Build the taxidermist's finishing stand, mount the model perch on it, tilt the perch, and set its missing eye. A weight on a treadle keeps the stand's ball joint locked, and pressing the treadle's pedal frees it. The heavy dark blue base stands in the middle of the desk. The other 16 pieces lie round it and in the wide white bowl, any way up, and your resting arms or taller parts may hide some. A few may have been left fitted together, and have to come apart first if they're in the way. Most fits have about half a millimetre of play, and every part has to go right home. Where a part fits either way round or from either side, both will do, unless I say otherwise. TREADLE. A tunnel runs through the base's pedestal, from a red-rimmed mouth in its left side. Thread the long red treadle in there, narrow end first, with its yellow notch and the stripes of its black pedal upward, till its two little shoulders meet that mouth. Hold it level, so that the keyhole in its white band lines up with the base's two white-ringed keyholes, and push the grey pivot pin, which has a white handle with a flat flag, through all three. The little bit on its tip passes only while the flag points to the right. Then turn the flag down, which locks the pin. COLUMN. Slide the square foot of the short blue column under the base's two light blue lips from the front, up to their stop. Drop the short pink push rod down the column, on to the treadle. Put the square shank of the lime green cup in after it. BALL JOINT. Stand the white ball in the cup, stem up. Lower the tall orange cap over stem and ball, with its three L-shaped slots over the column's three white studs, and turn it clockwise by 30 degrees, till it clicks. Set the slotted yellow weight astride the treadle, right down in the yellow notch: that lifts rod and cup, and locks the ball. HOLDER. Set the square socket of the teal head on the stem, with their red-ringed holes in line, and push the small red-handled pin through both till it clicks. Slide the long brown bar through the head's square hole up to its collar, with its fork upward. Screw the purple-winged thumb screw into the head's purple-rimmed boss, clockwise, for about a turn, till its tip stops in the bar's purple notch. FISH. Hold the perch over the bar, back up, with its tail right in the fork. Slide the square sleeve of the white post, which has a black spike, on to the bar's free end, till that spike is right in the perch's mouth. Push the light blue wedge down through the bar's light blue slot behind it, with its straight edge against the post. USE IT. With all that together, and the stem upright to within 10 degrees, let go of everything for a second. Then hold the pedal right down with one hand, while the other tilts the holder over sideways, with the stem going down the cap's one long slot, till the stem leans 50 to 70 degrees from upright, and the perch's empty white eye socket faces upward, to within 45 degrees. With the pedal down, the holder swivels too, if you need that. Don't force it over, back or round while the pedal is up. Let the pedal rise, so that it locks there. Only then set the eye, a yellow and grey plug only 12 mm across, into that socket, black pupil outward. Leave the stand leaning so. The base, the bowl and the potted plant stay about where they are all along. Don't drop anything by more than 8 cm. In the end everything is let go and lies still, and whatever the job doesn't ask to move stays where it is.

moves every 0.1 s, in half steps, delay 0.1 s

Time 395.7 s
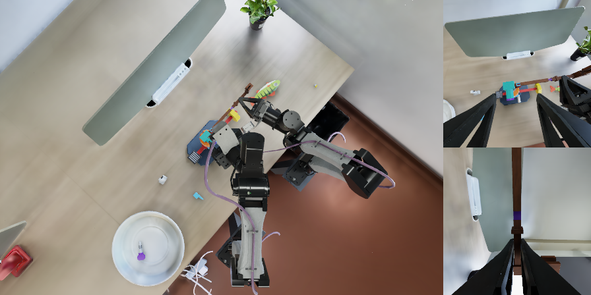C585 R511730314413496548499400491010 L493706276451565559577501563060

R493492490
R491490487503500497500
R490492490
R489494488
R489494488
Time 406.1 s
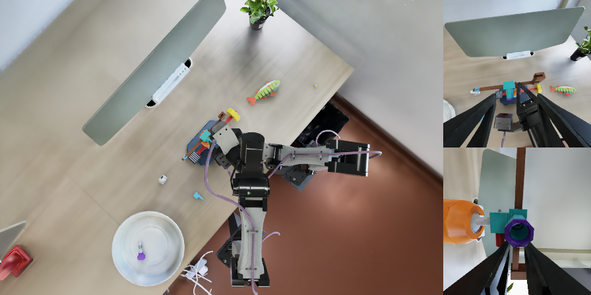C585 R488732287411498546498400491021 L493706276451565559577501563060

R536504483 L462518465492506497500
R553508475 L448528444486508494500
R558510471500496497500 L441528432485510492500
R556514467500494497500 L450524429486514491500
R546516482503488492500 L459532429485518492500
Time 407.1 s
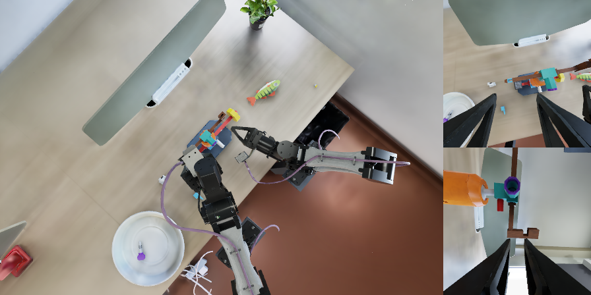C585 R505730287410496543498401487021 L473716257459576551581504559060

R519540479504462477500 L466542428486518491500
R514532476502468482500 L479532443489516494500
R514538468499464482500 L483532447490518493500
R520544462498462480500 L483536444489520491500
R531544463498460480500 L473542430488518490500
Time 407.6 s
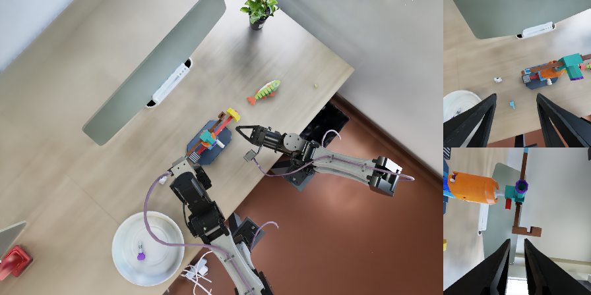C585 R511733288404503529492402483021 L464722245465581547584505554060

R522536465498466483500 L483534444490516493500
R507536463496472484500 L490534449493520493500
R495536466495478489500 L488536446493520493500
R494530476495484491500 L478540433493520490500
R495524480496488493500 L488532449495516491500
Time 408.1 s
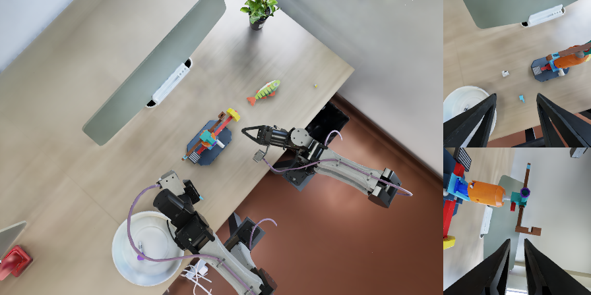C585 R514734286402505521491402481021 L456727235469584544586505551060

R496520484496490493500 L492534450495520491500
R498516489497492494500 L490542449495520489500
R497512491497496497500 L479552437493518487500
R499506496 L489546453495516489500
L492546456495520489500
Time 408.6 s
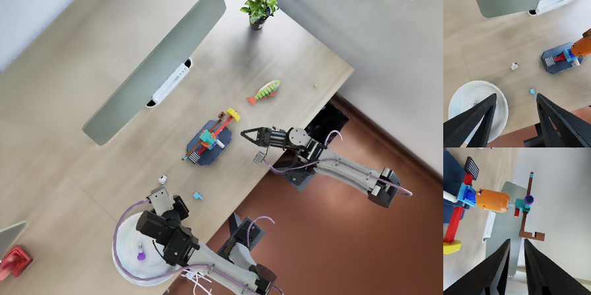C585 R514737284402509516488402483021 L448733221472587541588505548060

L490544452498520489500
L479550437498518489500
L492544453499516487500
L496544457500518489500
L496542455502518487500
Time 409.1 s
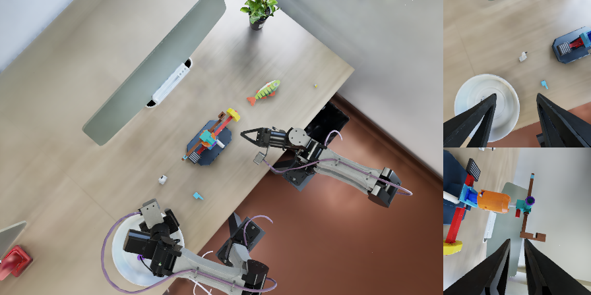C585 R514737284402509515488402482021 L441739211476589539590505543060

R500496503 L486548442502518487500
L494542456502514487500
L496538460505516490500
L492532456506518492500
L484538441506516492500
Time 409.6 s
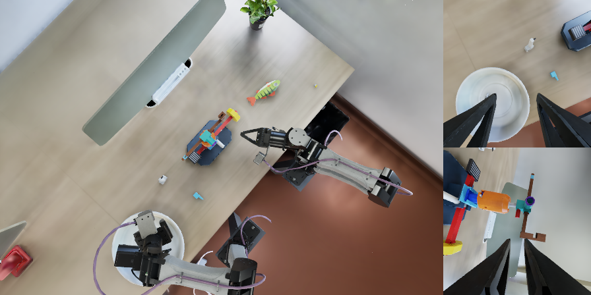C585 R514737284402509515488402483021 L435747200481591538593503538060

L490530457506514492500
L489524461507516496500
L484518460509516497500
L476526445509516497500
L487522460509512495500
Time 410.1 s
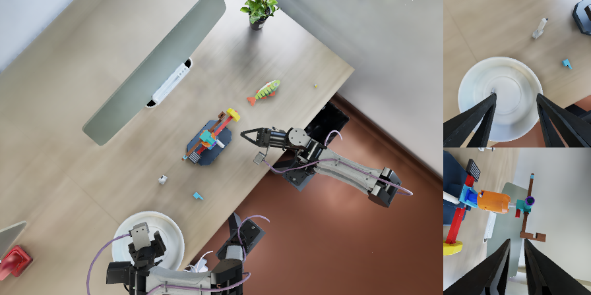C585 R514737284402509515488402483021 L428754187485592537594502533060

L493526463509514495500
L490524460510514496500
L482530446510514496500
L491524459510510496500
L494526462511512495500
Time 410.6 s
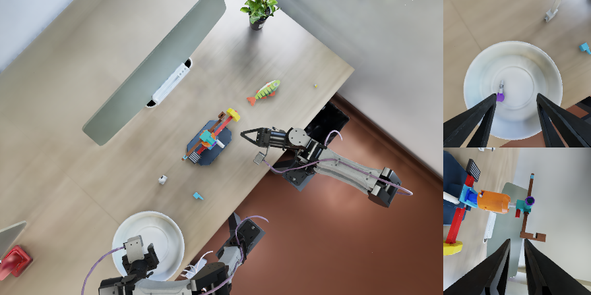C585 R514737284402509515488402483021 L422760176487592537596502529060

L493524460510514496500
L483530447510514496500
L496526460511510495500
L501528463511510495500
L500528462511512495500
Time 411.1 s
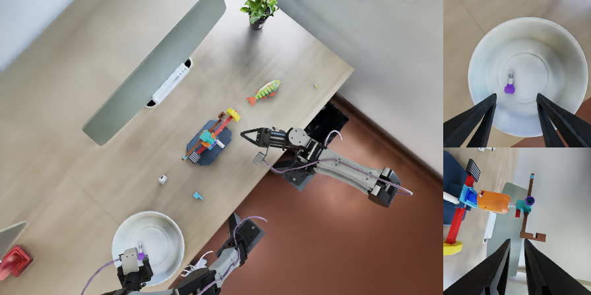C585 R514737284402509515488402483021 L417767165488592538597503523060

L492530456513510496500
L497528462511508495500
L508532482513508493500
L513530499513508493500
L513530505513506493500
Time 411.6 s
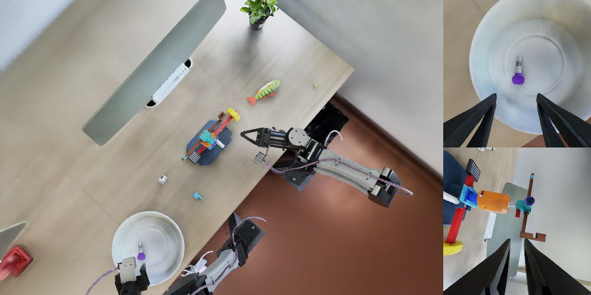C585 R514737284402509515488402483021 L413773156489592538598504519060

L508528503513504493500
L507524502513502496500
L507520502513502496500
L507518502511500498500
L507518504513500496500
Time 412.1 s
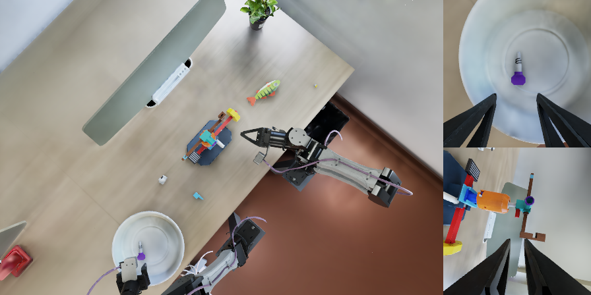C585 R514736284402509515488402483021 L412778155491592539599503517060

L507518504513500496500
L510516505511500495500
L511510506513500496500
L511504506513500496500
L512502507513498496500
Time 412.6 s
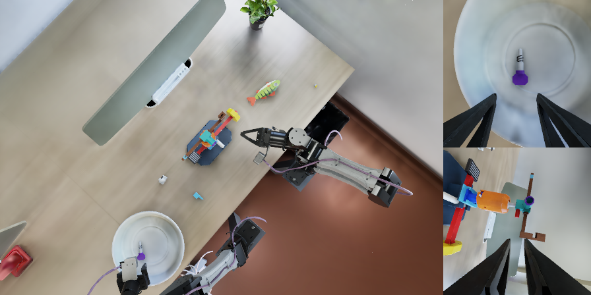C585 R514736284402509515489402483021 L411781154490592539599504516060

L514502509511498495500
L512502510511498495500
L514502512513498493500
L515502510511498495500
L514502509509500495500
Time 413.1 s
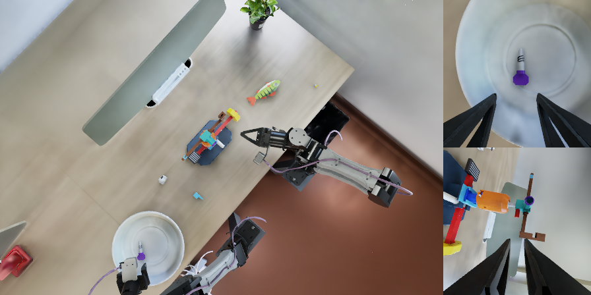C585 R514736284402509515489402483021 L411781154490591541599503517060

L511500506506500495500
L510500507
L507502504
L501500501
hold
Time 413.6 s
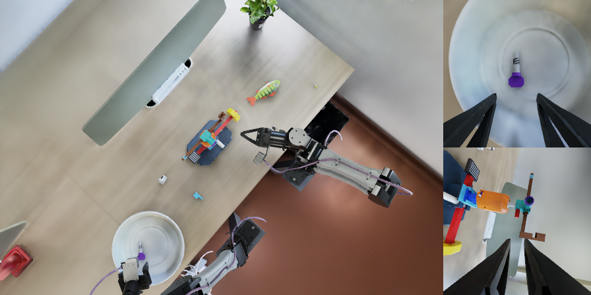C585 R514736284402509515489402483021 L413781155492590544599500517060

hold
L496514507500502506500
L494528514498504510500
L494538520500504511500
L491530517500502511500
L483518514498502513500
L480514513497502511500
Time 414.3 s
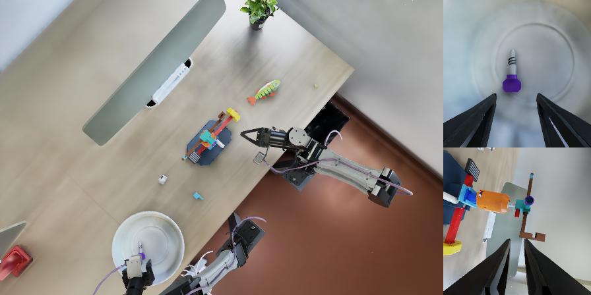C585 R514736284402509515489402483021 L414787156491589545599501517060

L485514516497502508500
L490516515497502506500
L492518515
L492520515
L494522514
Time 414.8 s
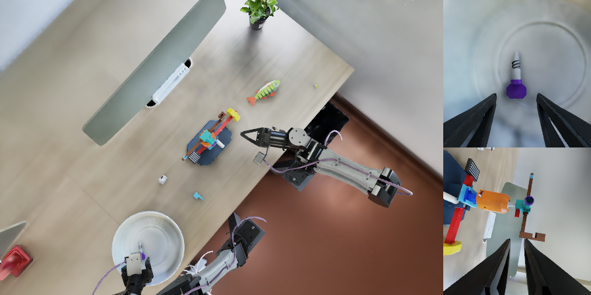C585 R514736284402509515489402483021 L412789158489589544599505515060

L495518513
L497514508
L500512508
L500512508
L501510507
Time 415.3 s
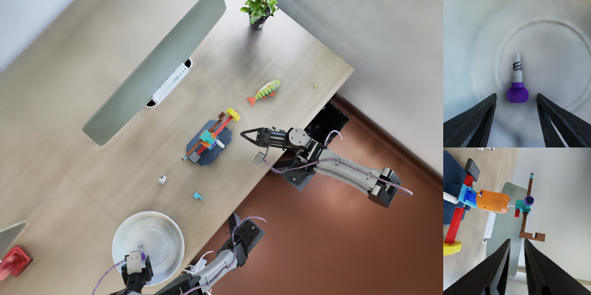C585 R514736284402509515489402483021 L412790159488589543599506515060

L498504504
hold
hold
hold
hold
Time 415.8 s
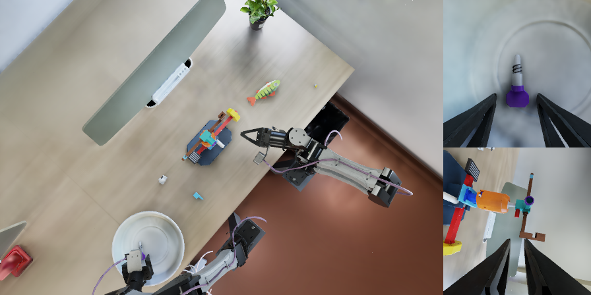C585 R514736284402509515489402483021 L411791160488589543599506515060

L501500499500500500460
L501500499500500500460
L500500500500500500460
L500500500500500500470
L500500500500500500470
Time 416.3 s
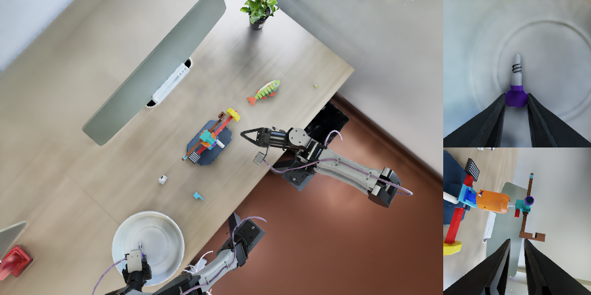C585 R514736284402509515489402483021 L411791160488589543599506515031

L500500500500500500470
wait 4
L500480500
L500462500
L507424510499498499490
L509388519
L517378536496494501490
L525384550493490501490
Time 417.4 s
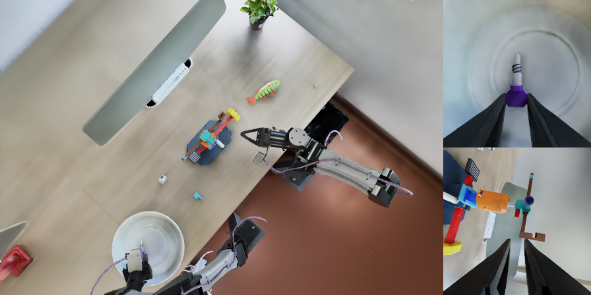C585 R514736284402509515489402483021 L414784163491589544599503516031

L540406561492486497490
L556434563492484491490
L559450560490482490490
L555452556490480493490
L533458532490484498490
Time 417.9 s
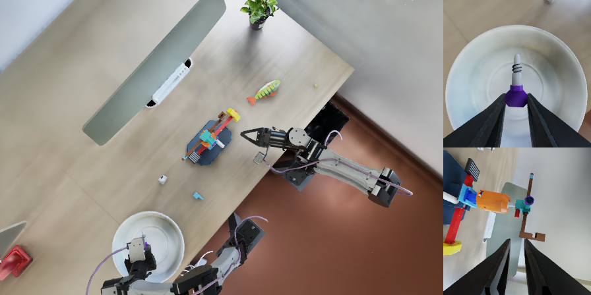C585 R514736284402509515489402483021 L422772176492591542598500521031

L530456532490484501490
L533456535489482502490
L547456547490482501490
L528458536491486505490
L526458533491484505490
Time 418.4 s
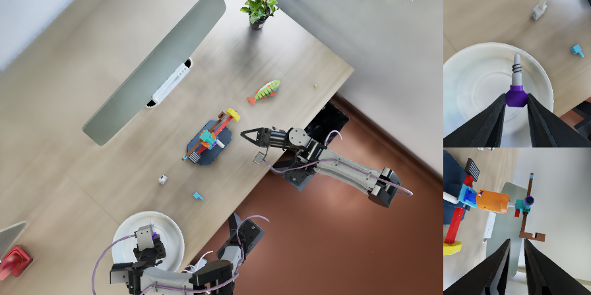C585 R514736284402509515489402483021 L432766188492592538596497527031

L530460535491482505490
L542460545490480504490
L529462534493484507490
L527460532493482507490
L531464534493480507490
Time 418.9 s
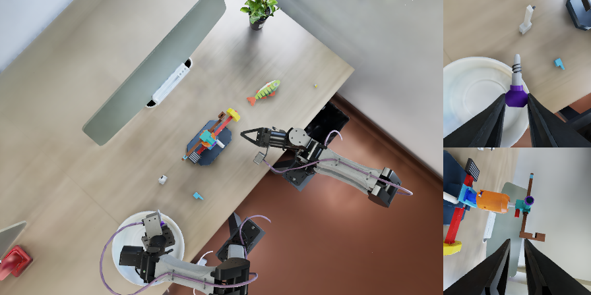C585 R514736284402509515489402483021 L439762197491593535594497533031

L545462545491480505490
L533464535493484507490
L530464529494480508490
L534466531494478505490
L547464541494478505490
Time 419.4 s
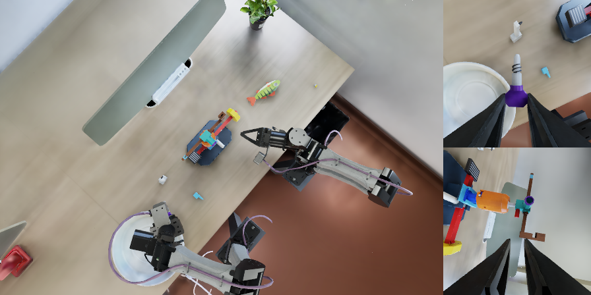C585 R514736284402509515489402483021 L448757206489594532592497539031

L532466531497482508490
L533466527497478508490
L536468530497476508490
L545464543497478508490
L532468528498480510490
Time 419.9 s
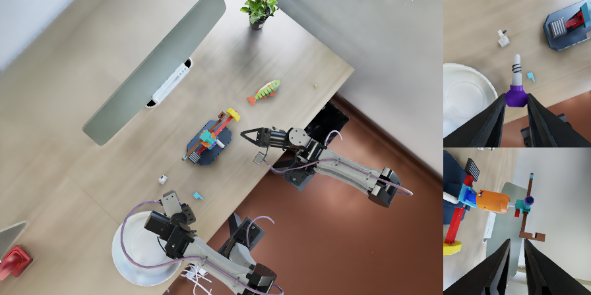C585 R514736284402509515489402483021 L460752218488595530589498545031

L529468525498476510490
L532464528500474511490
L542458542501476513490
L526460528502478514490
L520456528505476514490
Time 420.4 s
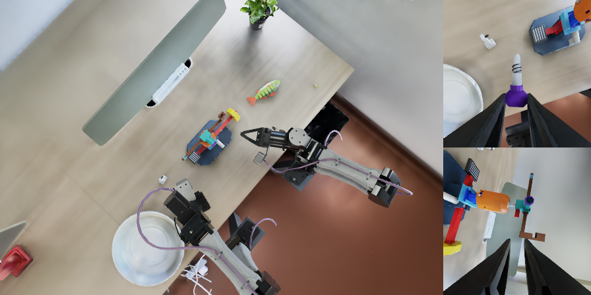C585 R514736284402509515489402483021 L470750226487595527587498549031

L521450535508474517490
L534442551509474519490
L517444539512478519490
L514444536512474519490
L519448537512472519490
